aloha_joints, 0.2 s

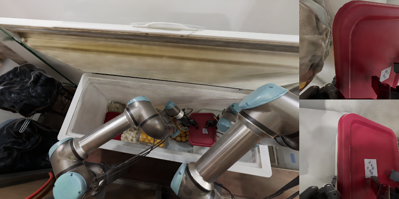R joints 56 -34 116 -156 -90 -34, 427 -425 361, -24 16 -96, 2 99 16, 66. L joints 41 3 68 -189 -141 -232, 419 -303 310, -39 -74 -55, 1 -60 80, 68. Camera 182 -47 1456, 36 12 -92, 15 -99 -7
[0.711, 0.044, 1.182, -3.297, -2.460, -4.045, 0.78, 0.973, -0.591, 2.024, -2.716, -1.575, -0.588, 0.76]

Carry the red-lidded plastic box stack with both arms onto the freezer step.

[0.707, 0.051, 1.163, -3.299, -2.460, -4.048, 0.34, 0.973, -0.579, 2.022, -2.717, -1.572, -0.590, 0.35]
